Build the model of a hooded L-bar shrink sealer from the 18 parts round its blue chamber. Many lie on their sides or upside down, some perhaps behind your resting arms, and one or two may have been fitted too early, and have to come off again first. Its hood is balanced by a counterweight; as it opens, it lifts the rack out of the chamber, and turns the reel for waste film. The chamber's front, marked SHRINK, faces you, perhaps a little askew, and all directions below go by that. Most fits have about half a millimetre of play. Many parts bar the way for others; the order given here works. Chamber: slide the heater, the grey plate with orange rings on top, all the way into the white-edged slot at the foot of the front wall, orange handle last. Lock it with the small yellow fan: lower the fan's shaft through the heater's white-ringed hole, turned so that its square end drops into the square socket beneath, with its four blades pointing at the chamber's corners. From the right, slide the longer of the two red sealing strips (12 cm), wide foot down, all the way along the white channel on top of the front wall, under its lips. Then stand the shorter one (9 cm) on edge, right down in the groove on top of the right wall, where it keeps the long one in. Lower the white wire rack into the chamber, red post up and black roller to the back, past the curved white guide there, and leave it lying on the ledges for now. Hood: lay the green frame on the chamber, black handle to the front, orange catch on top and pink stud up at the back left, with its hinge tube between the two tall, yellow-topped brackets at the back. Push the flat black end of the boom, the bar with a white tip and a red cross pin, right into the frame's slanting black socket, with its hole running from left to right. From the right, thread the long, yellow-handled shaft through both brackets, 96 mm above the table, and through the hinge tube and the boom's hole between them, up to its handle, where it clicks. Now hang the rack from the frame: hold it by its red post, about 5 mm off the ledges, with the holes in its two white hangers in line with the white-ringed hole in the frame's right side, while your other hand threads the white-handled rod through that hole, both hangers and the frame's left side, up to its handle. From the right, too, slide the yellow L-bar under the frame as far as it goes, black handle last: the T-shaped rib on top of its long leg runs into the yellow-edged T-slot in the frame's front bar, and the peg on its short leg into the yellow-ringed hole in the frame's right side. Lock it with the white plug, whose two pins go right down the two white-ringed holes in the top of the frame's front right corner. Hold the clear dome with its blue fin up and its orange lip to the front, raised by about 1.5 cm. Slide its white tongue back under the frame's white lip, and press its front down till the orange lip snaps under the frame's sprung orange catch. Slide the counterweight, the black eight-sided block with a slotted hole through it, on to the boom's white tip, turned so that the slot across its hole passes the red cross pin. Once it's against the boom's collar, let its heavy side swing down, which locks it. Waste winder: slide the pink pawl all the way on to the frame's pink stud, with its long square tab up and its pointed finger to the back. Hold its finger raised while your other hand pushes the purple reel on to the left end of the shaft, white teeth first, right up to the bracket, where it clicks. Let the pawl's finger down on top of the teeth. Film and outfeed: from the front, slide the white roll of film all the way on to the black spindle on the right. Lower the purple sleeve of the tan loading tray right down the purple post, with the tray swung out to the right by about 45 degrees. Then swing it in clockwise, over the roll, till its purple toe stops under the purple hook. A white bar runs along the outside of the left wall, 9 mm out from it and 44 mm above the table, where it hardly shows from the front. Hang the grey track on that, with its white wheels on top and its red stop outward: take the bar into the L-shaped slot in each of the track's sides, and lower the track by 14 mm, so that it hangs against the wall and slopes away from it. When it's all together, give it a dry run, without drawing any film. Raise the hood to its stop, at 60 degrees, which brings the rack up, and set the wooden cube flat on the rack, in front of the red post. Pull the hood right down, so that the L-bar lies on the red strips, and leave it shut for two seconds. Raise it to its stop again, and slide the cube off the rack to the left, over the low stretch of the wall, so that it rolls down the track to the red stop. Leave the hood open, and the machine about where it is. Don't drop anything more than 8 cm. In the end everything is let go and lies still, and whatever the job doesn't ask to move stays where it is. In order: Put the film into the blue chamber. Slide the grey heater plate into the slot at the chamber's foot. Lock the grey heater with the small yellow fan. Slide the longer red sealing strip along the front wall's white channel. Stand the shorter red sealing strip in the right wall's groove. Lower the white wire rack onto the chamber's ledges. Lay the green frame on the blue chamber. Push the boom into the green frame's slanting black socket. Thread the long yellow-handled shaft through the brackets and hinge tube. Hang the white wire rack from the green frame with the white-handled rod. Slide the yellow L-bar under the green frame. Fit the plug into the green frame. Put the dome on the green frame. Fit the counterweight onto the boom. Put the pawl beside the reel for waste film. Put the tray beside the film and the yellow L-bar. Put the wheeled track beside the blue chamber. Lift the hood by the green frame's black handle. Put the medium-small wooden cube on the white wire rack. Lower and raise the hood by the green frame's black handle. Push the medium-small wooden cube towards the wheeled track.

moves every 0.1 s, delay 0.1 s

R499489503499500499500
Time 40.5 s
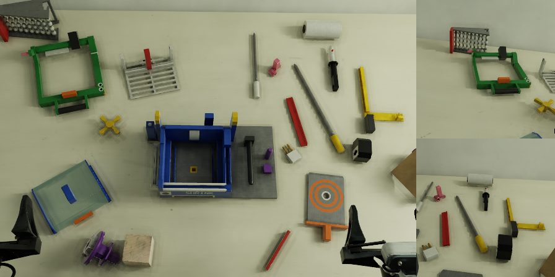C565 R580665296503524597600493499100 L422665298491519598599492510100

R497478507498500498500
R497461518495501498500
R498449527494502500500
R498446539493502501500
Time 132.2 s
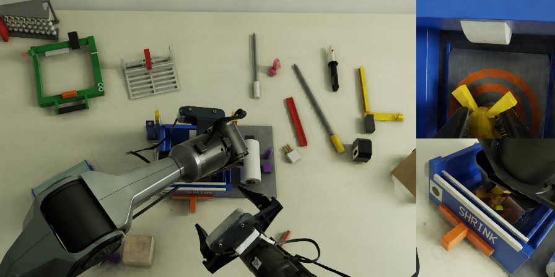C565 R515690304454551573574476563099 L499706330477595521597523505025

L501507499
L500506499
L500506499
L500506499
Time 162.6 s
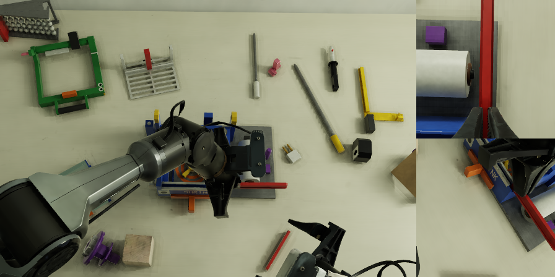C565 R535672282454568557550467580099 L523696317541591503501503400006

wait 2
L501500497498501502500
L503499495497502502500
L506499494496502502500
L505499494497502502500
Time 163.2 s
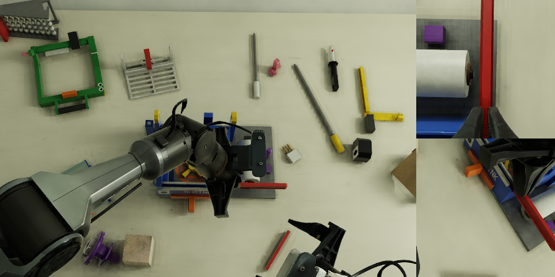C565 R535672282454568557550467580099 L523697316538592501500501400006

L504498495
L503498497
L503498497
L503498497
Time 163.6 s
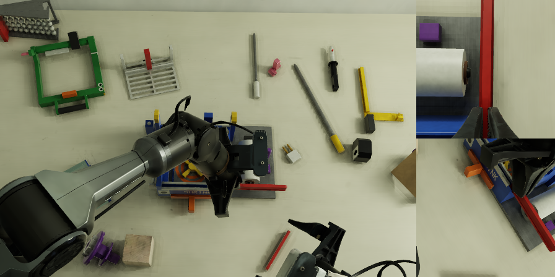C565 R535672282454568557550467580099 L522697316537593500500500400006

L503498497
L503498497
L503499498
L502499499
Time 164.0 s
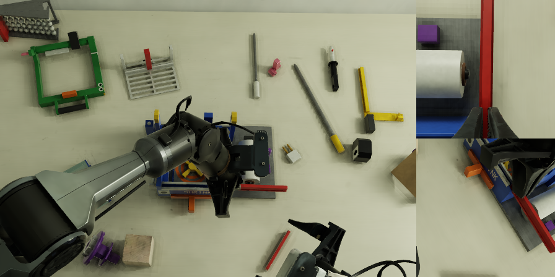C565 R535672282454568557550467580099 L523696316537593499499500400006

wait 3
L500501500
L499502500
L497502501
L496503502500499499500
L495503502
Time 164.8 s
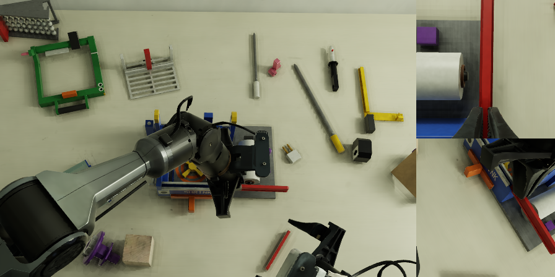C565 R535672282454568557550467580099 L523696316537593499499500400006

L494502500
L493501500
L492501500
L490501500
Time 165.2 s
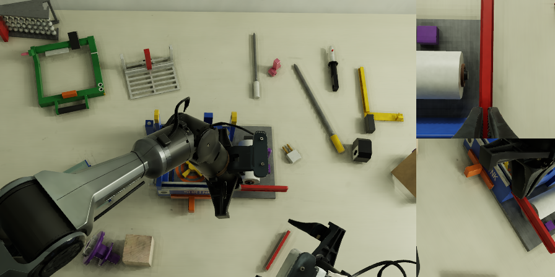C565 R535672282454568557550467580099 L523697316538592499499500400006

L489501500
L488501500
L487501500
L487501500
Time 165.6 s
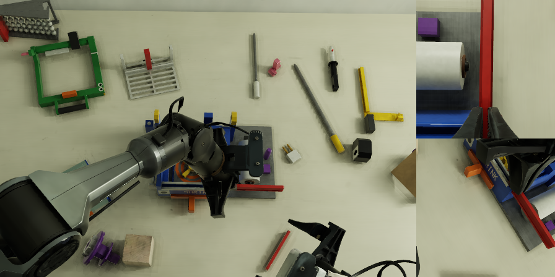C565 R535672282454568557550467580099 L520697316538592500499500400006

L487501500
L489501500
L489501500
L488501500
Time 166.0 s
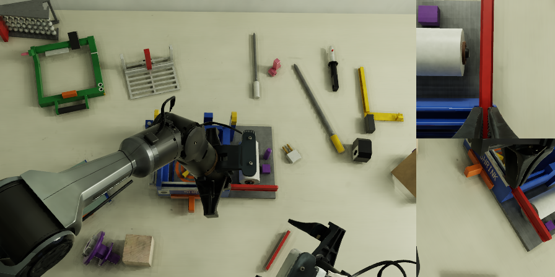C565 R535672282454568557550467580099 L517697316538592499499499400006

L488501499
L488501499
L488501499
L488501500
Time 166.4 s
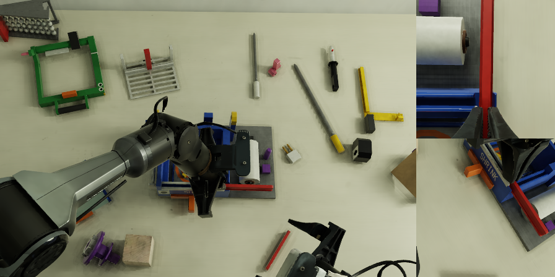C565 R535672282454568557550467580099 L515697316538592499500500400006

L488501500
L488501500
L488501499
L488501499
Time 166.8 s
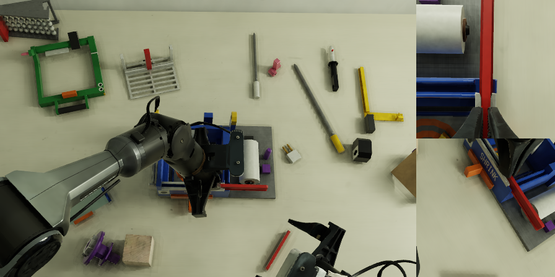C565 R535672282454568557550467580099 L512697316538592499500499400006

L487501500
L488501499
L488501499
L488501500
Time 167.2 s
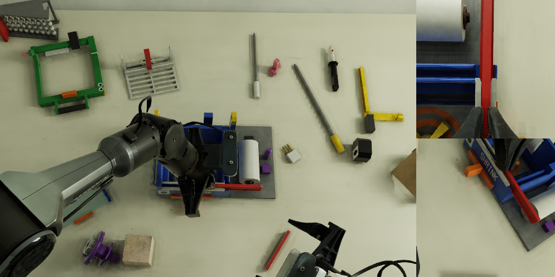C565 R535672282454568557550467580099 L509697316539592499500499400006

L488501499
L488501499
L487501499
L488501499
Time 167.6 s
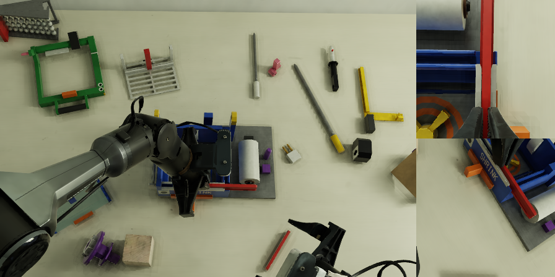C565 R535672282454568557550467580099 L507697316539592499500499400006

L488501499
L488501499
L488501499
L488501499
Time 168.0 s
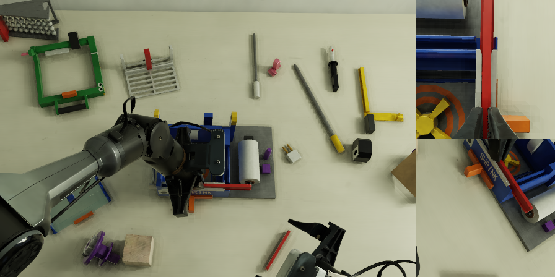C565 R535672282454568557550467580099 L504697316539592499500499400006

L488501499
L488501499
L488501500
L487501499
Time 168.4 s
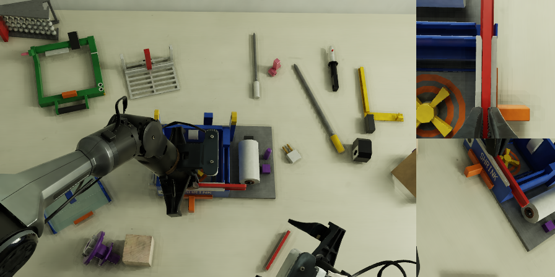C565 R535672282454568557550467580099 L502697316539592499500499400006

L488501499
L488501500
L488501500
L488501500
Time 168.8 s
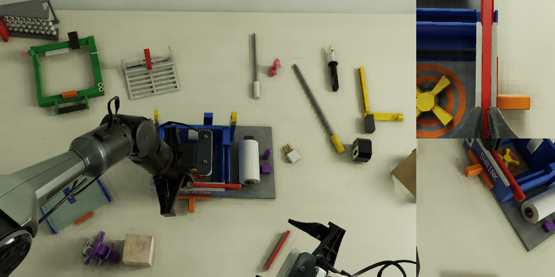C565 R535672282454568557550467580099 L499697316539592499499499400006

L487501500
L487501500
L487501500500500501500
L487501500
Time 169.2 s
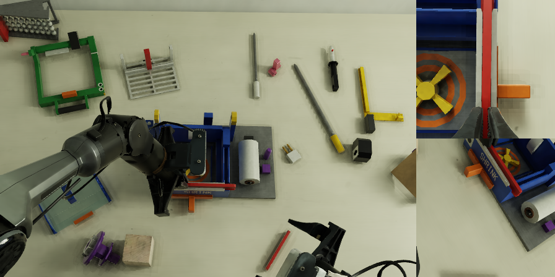C565 R535672282454568557550467580099 L497697316539592499500499400006

L487501500
L487501500
L487500500
L487500500
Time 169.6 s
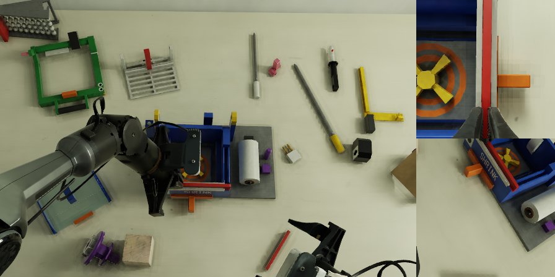C565 R535672282454568557550467580099 L494697316539592499500499400006

L487501500
L487501500
L490500500
L492500500
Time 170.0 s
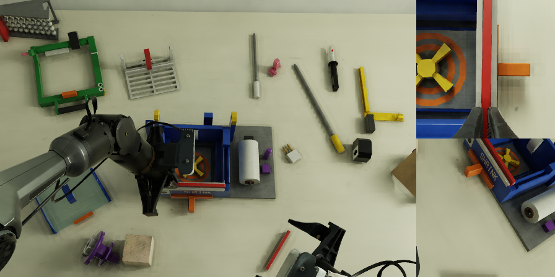C565 R535672282454568557550467580099 L492697316538592499500499400006

L494500500
L495500500
L495500500
L495500500
L495500500
L495501500
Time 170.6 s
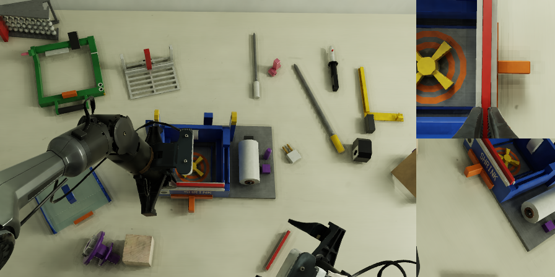C565 R535672282454568557550467580099 L492697316539592499499499400006

L500500500
hold
hold
hold
L500500500500500500515
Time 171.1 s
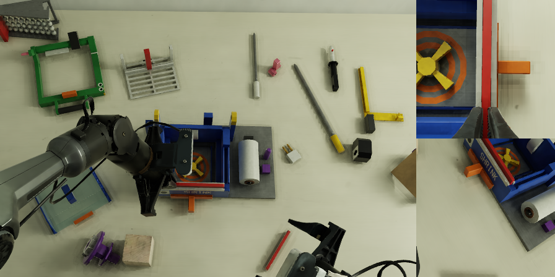C565 R535672282454568557550467580099 L492697316539592499499500400008

L500500500500500500515
L500500500500500500509
hold
hold
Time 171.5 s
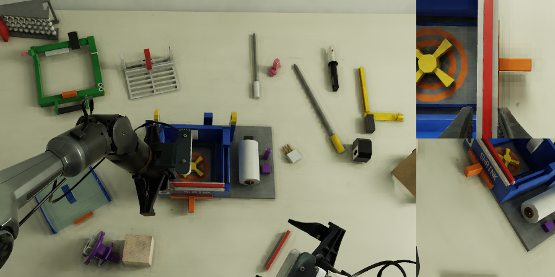C565 R535672282454568557550467580099 L491697316539592500499500400020

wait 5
R501502501498503500500 L498494500
R502503502495507500500 L495489501
R503506502491513501500 L491477501
R504507502488517502500 L487469502499499498500
R504507501486520503500 L488470503497495494500
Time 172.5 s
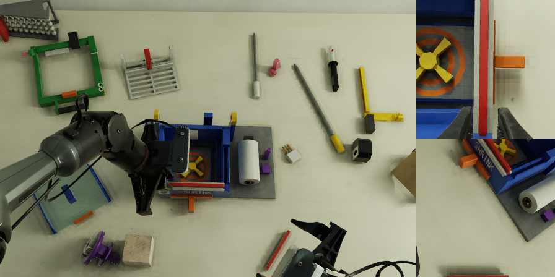C565 R537675283461573557557471576099 L489691316540592499500499400020

R504507501486521503500 L491476503494491491500
R503507501486522504500 L495482504491488488500
R503507500486522504500 L498484505490486485500
R502507500487522504492 L499483507491486483500
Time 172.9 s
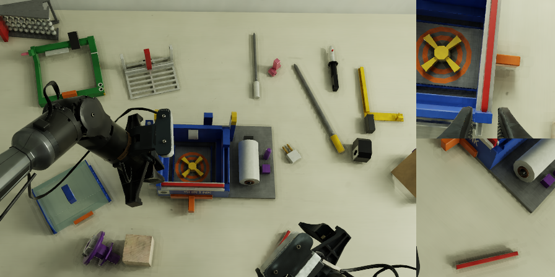C565 R540679283475581553576483563097 L486683318552586497514488402020

R502507500487522504492 L499483508492486482500
R501506500488522504487 L499481510493486482523
R500506499488523505491 L498480512494486482523
R500506499488523505487 L497478515495486482531
